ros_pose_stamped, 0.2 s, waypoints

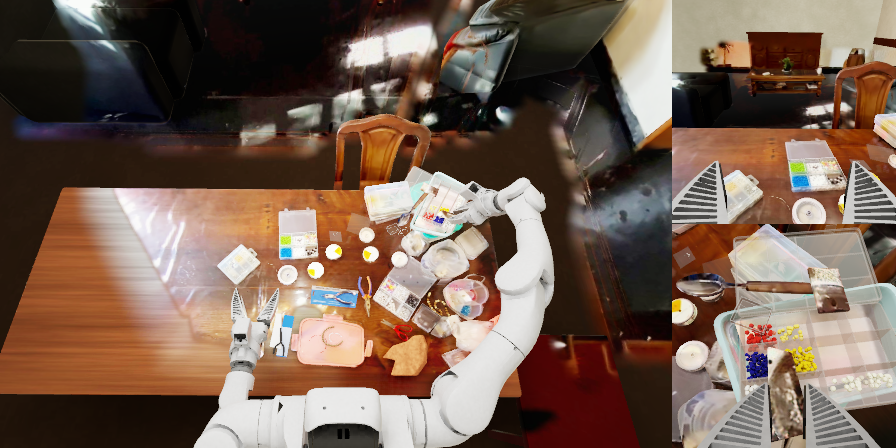R 647 -430 211, 25 28 -93, 78 -62 3, 32. L 345 256 278, 94 -1 -35, -1 -100 1, 119. Camera 50 21 1415, 42 -1 -91, 0 -100 1
right_pose: {position: {x: 0.6467, y: -0.4299, z: 0.2110}, orientation: {x: -0.882, y: -0.430, z: -0.179, w: 0.070}}
right_gripper: {position: 0.0325}
left_pose: {position: {x: 0.3445, y: 0.2564, z: 0.2780}, orientation: {x: 0.823, y: -0.001, z: 0.568, w: 0.008}}
left_gripper: {position: 0.1187}

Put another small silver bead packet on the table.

right_pose: {position: {x: 0.6434, y: -0.4246, z: 0.2393}, orientation: {x: -0.882, y: -0.431, z: -0.179, w: 0.072}}
right_gripper: {position: 0.0275}
